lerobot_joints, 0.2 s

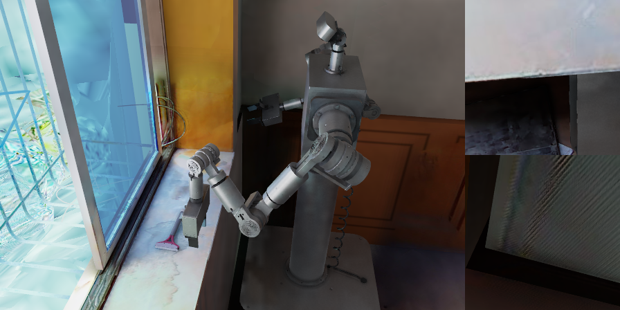R joints 60 -85 73 118 -47 -26 -152, 315 -418 98, 93 -2 -36, 9 -95 30, 82. L joints -122 -89 105 -110 -17 137 -21, 401 396 106, 4 -5 -100, -7 -100 5, 82. Camera 152 1369 1094, 11 -82 -56, -99 -14 0
{"right_j1.pos": 59.5, "right_j2.pos": -85.0, "right_j3.pos": 72.6, "right_j4.pos": 118.5, "right_j5.pos": -47.1, "right_j6.pos": -26.3, "right_j7.pos": -152.1, "right_grip.pos": 100, "left_j1.pos": -122.2, "left_j2.pos": -88.9, "left_j3.pos": 105.2, "left_j4.pos": -109.5, "left_j5.pos": -16.8, "left_j6.pos": 136.7, "left_j7.pos": -21.2, "left_grip.pos": 100}

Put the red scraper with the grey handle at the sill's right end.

{"right_j1.pos": 59.8, "right_j2.pos": -84.8, "right_j3.pos": 72.1, "right_j4.pos": 118.8, "right_j5.pos": -47.0, "right_j6.pos": -26.9, "right_j7.pos": -152.3, "right_grip.pos": 100, "left_j1.pos": -123.2, "left_j2.pos": -88.2, "left_j3.pos": 105.0, "left_j4.pos": -106.2, "left_j5.pos": -19.0, "left_j6.pos": 134.4, "left_j7.pos": -15.5, "left_grip.pos": 100}
